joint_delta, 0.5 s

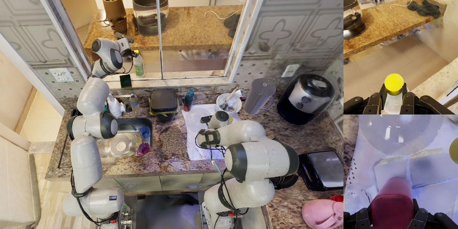R joints 17 -8 -19 -163 -4 162 -7, 392 -305 291, 12 2 -99, 15 -99 0, 60. L joints 1 43 -11 -57 -24 140 43, 902 159 602, 61 -43 -67, -58 -82 0, 28. Camera -153 -37 1456, 54 -2 -84, -6 -100 -1

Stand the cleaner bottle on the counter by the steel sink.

R500504500499500502501460 L502491507546511444477472
